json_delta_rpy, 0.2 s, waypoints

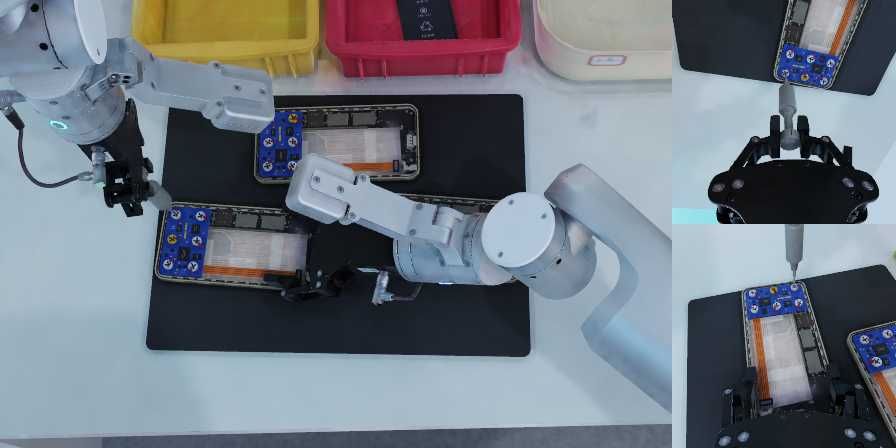R 414 120 24, 17 83 -53, 98 -20 1, 63. L 444 241 116, 0 0 -100, -99 -15 0, 15. Camera 154 -1 861, 32 9 -94, 4 -100 -8

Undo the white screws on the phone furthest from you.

{"right": {"position": {"x": 0.0, "y": 0.0, "z": -3.8}, "rotation": {"roll": -0.5, "pitch": 0.2, "yaw": -0.2}, "grip": 0.89}, "left": {"position": {"x": -2.2, "y": -0.2, "z": -2.1}, "rotation": {"roll": -0.1, "pitch": 0.1, "yaw": 13.6}, "grip": 0.00}}
